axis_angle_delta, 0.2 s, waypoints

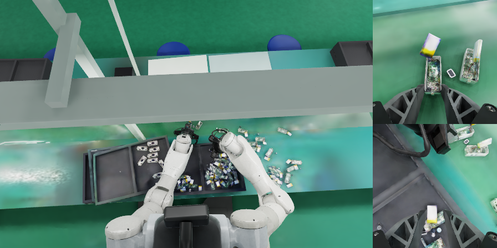R 406 -173 95, 21 29 -93, 82 -57 1, 25. L 555 -41 13, 63 -20 -75, -29 -96 1, 22. Camera 78 -1 1315, 37 -2 -93, -6 -100 0

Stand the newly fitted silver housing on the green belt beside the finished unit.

right rotation: 0.42 0.84 -0.35 0.1; gripper: 2.5
left position: -0.1 0.2 -0.1; rotation: 0.73 0.68 -0.02 0.5; gripper: 3.5
